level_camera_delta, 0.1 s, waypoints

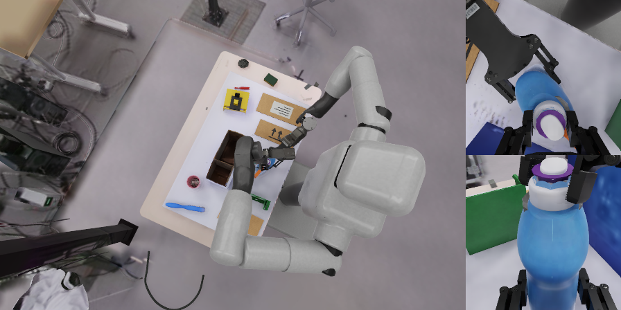R 165 1154 184, -72 26 -64, -66 0 75, 47. L 149 1058 172, 35 94 1, 3 0 -100, 33. Camera 1240, 0 98 19, 100 0 0

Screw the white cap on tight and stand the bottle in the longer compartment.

R500500499500500500523 L500500500500500500467
